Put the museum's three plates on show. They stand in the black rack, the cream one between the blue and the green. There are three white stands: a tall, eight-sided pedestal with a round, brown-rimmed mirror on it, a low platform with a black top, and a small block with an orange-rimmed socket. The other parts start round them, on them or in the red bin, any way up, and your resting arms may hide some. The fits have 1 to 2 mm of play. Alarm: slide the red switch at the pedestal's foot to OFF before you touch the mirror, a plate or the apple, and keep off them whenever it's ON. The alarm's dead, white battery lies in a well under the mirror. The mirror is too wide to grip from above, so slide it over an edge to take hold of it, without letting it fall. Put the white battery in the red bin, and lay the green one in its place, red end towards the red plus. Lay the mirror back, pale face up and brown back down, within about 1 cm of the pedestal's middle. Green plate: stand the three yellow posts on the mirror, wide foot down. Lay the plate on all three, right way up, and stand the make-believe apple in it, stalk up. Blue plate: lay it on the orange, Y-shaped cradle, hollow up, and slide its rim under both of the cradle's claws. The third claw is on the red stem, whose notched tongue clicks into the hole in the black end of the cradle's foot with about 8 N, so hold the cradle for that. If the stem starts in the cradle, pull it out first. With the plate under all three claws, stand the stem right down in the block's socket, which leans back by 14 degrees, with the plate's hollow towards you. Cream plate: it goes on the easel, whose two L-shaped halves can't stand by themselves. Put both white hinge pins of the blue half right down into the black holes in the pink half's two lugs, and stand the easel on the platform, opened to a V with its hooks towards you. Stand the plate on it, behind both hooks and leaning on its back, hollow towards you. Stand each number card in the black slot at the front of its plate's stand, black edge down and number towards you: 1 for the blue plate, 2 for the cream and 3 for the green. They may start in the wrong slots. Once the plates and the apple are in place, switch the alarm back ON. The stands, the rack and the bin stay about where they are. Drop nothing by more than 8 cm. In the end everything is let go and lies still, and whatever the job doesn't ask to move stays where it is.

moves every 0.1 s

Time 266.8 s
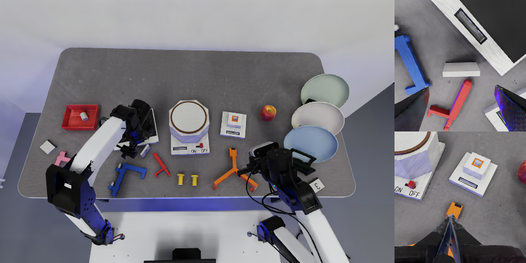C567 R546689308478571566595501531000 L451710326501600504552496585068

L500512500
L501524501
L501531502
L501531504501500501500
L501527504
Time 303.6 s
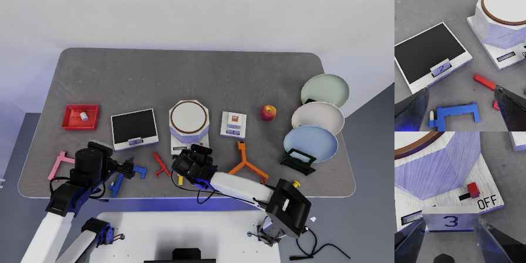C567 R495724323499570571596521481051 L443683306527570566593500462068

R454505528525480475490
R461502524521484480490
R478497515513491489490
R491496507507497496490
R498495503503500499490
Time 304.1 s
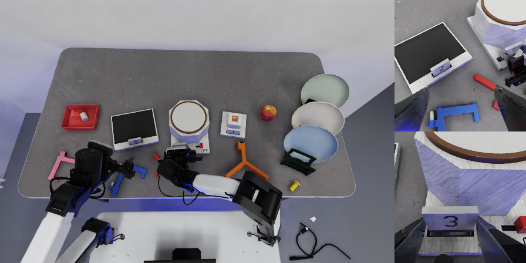C567 R484727330497554584600502502051 L443683306527570566593500462068

R499498502
R499499502
hold
hold
R499502501
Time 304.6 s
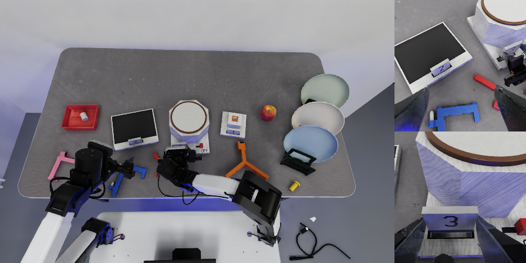C567 R484727330497553585600502502051 L443683306527570566593500462068

R499505500500501501490
R500509500
R500510499
R500511500
R501513499
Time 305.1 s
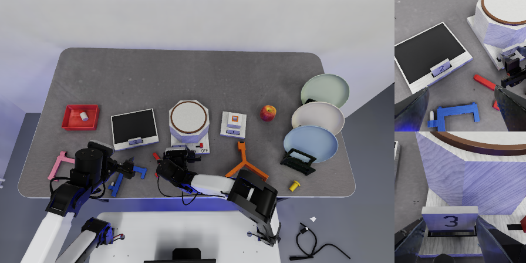C567 R483730331497552585600502502051 L443683306527570566593500462068

R501510499
R502509498
R502509497497499499490
R501509497496498499490
R501509497496498499490
R501509496496498499490
R501508497497499499490
R501508497497499499490
R501499497497499499490
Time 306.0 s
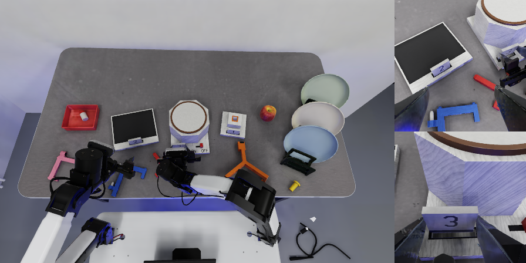C567 R483730331498551586600503501051 L443683306527570566593500462068

R501490497497499499490
R501492497
R500492500
R499492501
R499491502
R499491502
R499491502
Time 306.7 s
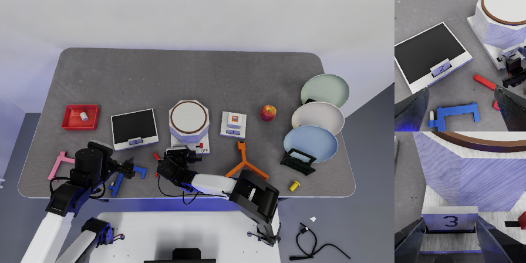C567 R484730330497555583600502502051 L443683306527570566593500462068

R499492501
R499493501
R499495503
R500496503
R500497502
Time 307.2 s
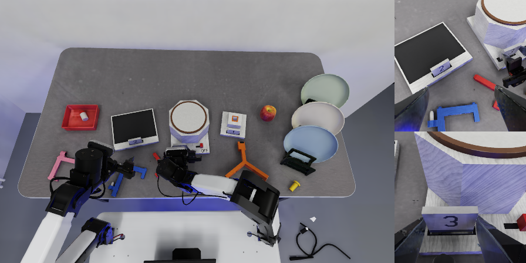C567 R484728330498554584600502502051 L443683306527570566593500462068

hold
hold
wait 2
R500502500
R500504501
R500510501
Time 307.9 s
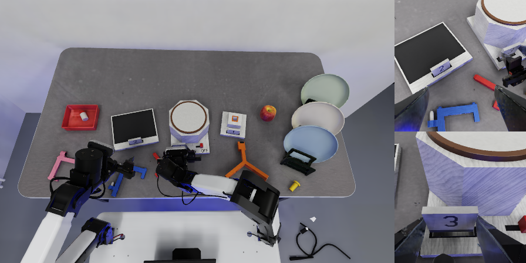C567 R483728330497553585600503501051 L443683306527570566593500462068

R501517500
R502515499
R502509498
R502509497497499499490
R502509497497499499490
R502509497497499499490
R502509497497499499490
R502509497497498499490
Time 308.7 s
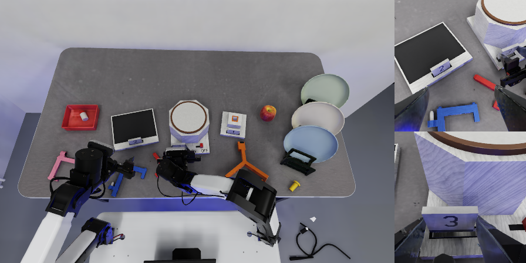C567 R483729331497551586600504501051 L443683306527570566593500462068

R502508497498498498490
R501507498498499498490
R502499498497499498490
R502491498497499498490
R502492498
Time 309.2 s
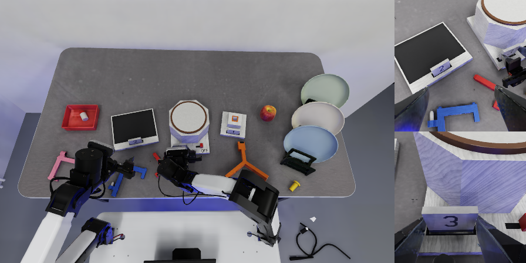C567 R484730330497555584600502502051 L443683306527570566593500462068

R499493499
R498492501
R498492501
R498492502
R498493502
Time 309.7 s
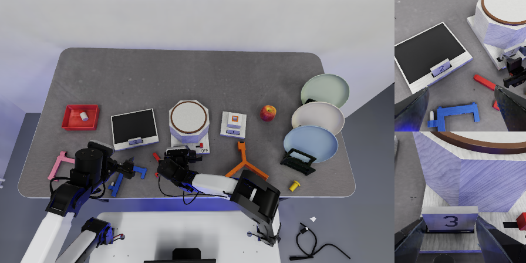C567 R484730330497556583600501503051 L443683306527570566593500462068

R498493502502501502490
R498494502502501502490
R499495502
R499497501
R499498500
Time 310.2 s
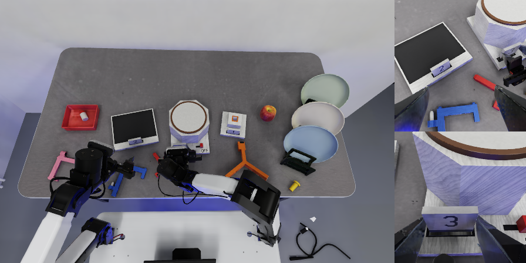C567 R484728330497554584600502502051 L443683306527570566593500462068

hold
hold
hold
R500502500
R499504499
R499510499
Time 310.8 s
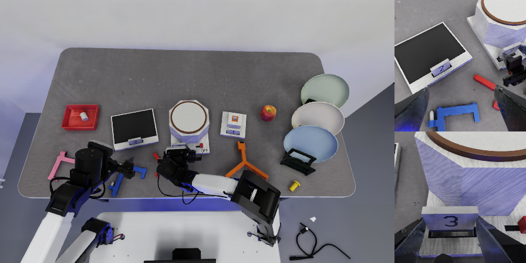C567 R483728330497554584600503502051 L443683306527570566593500462068

R500517498
R501514498
R502509498
R502509498
R502509498
R502509497
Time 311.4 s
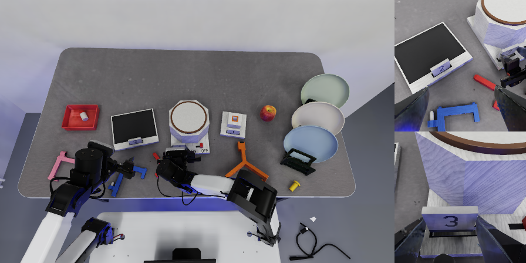C567 R483730331497552585600504501051 L443683306527570566593500462068

R502509497
R501509497
R501509497498498499490
R501507498
R501507498497499499490
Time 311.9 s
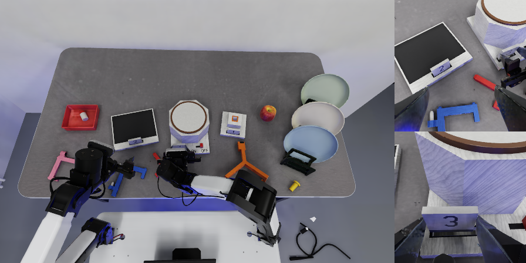C567 R483729331497551586600504501051 L443683306527570566593500462068

R501507498497499499490
R501499498497499499490
R501490499497498499490
R501492499497499499490
R500493500
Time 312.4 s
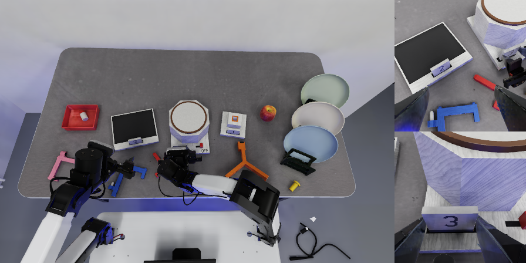C567 R484730330497555583600503502051 L443683306527570566593500462068

R499493502
R499493502
R499493502
R499493502
R498493502
R498494502
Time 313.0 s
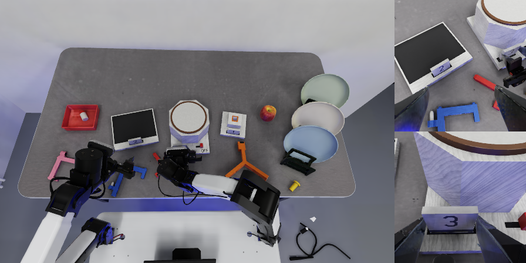C567 R484729330497555584600503502051 L443683306527570566593500462068

R499496501
R500498500
R500498500
R500498500
hold
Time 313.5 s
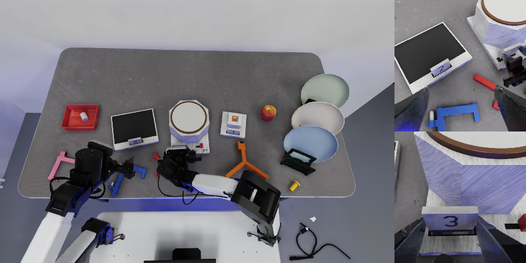C567 R484728330497554584600503502051 L443683306527570566593500462068

hold
R500502501
R500504501
R501510501
R501517501500500498490
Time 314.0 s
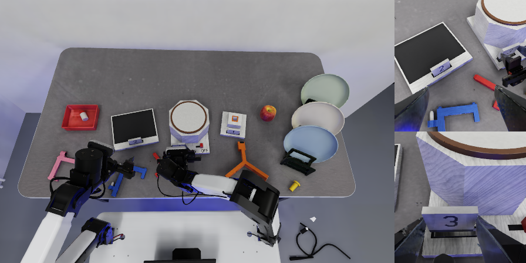C567 R483729330496553585600505502051 L443683306527570566593500462068

R502515500
R503509499
R503509498497499498490
R503509498497499498490
R503510498497499498490
R503510498497499498490
R502509498497499498490
R502508498497499498490
R502507498
R502499498
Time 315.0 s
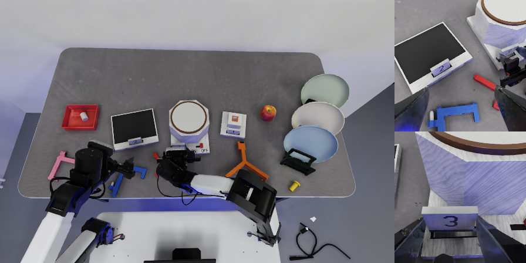C567 R482729331497552585600505501051 L443683306527570566593500462068

R502490497
R503492497
R500493499
R498492501
R497492501
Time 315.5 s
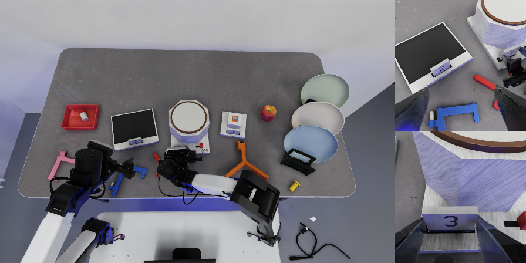C567 R484730330497556583600501502051 L443683306527570566593500462068

R497492501
R498493502
R498494502
R498495501
R499496501
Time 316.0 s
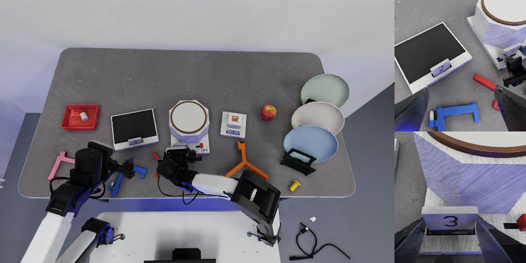C567 R484729330497555584600502502051 L443683306527570566593500462068

R499497501
hold
hold
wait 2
R501504499
R501507499
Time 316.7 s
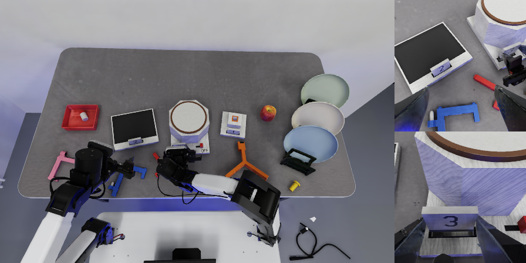C567 R483728330497554584600503502051 L443683306527570566593500462068

R501507499
R502507498
R502505498
R502505498
R502505498
R502505498
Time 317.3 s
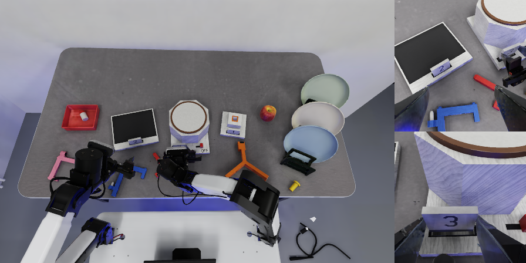C567 R483729330497554584600503502051 L443683306527570566593500462068

R501504499
R501502500
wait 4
R500501500
R500503499
R501504499
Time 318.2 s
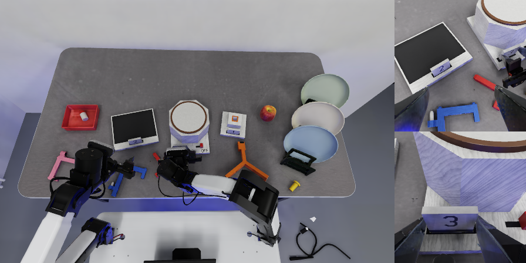C567 R484730330497554584600502502051 L443683306527570566593500462068

R500505499
R499505500
R500506500
R500503500
hold
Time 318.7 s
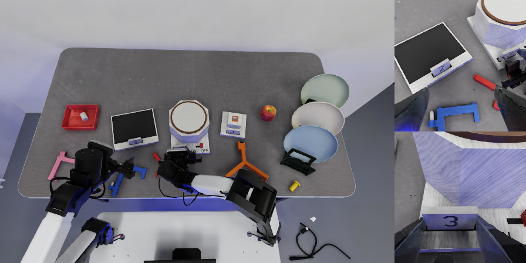C567 R484732330497554584600502502051 L443683306527570566593500462068

hold
hold
R499500500500500500518 L483508499497499501469
R500501500500500500518 L466515499494499502469
R500500500500500500516 L449525497491500504481
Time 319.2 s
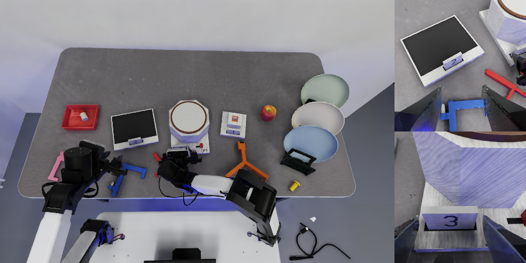C567 R484732330497554584600502502067 L433686306522573565594500467040

L441530496489501504500
R500492487 L437531495489502504500
R501485473 L437530496489503504500
R515474467499498500500 L437528497490503504500
R531469470497496499500 L436528498490502504500
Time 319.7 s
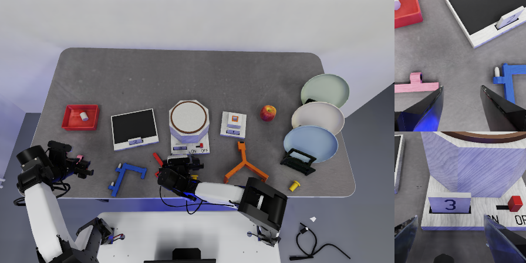C567 R487725321495554584600503504068 L401700304516585550596499472038

R549465479495494498500 L435528498490501504500
R556466484493492498500 L435528498490501504500
R561467488492491497500 L433528498490500504500
R560468487492489496500 L433528498490500504500
R560469485491488496500 L445524498491500504500
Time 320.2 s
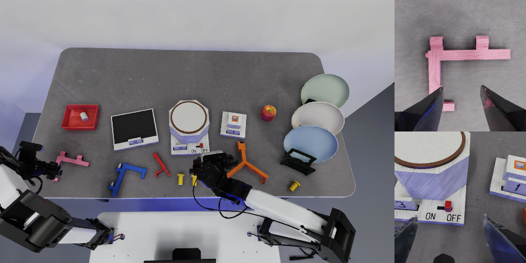C567 R515706315488561578599503513068 L369713303510593535597499475038

R559469484491488495500 L457519498493500503500
R559470484491487495500 L478510499496500501500
R557467484492487496500 L493505498
R545471485493488497500 L502502499
R534478486494489498500 L503502499
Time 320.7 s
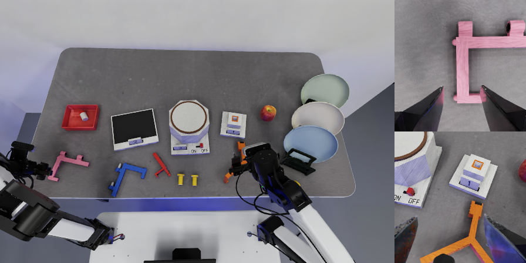C567 R544692310482571569597501524068 L360716303507595531597501475038

R515488490496491499500 L503502499
R502493494499494500500 L503502499
R496496497501496501500 L503502499
R497495499 L502502500
R497495499 L502501500
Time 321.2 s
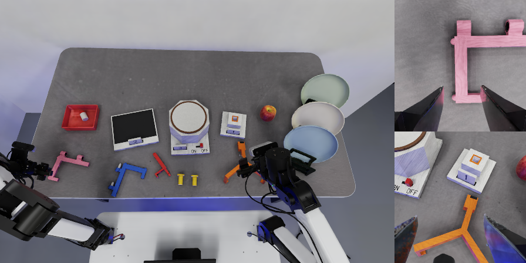C567 R547690308480573566596500529068 L361717303508595531597500475038

R497496500
R498496500
R499497500
hold
hold
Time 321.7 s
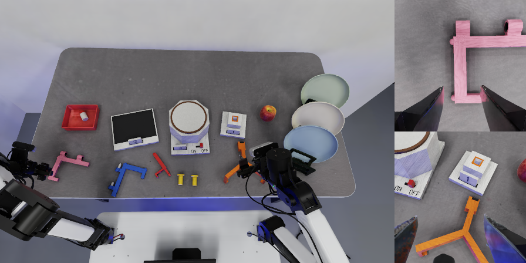C567 R546689308479572566595501530068 L361717303509595531597499475038

hold
L501512504
L501523508
L500529511
L498528511
L497525510
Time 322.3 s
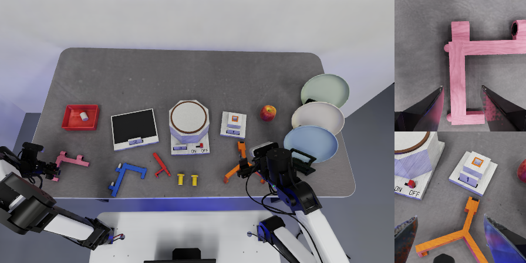C567 R546689308478572566595501530068 L362727306510595530597498474038

L497523509
L497514505
L497506502
L497501500
L497501499
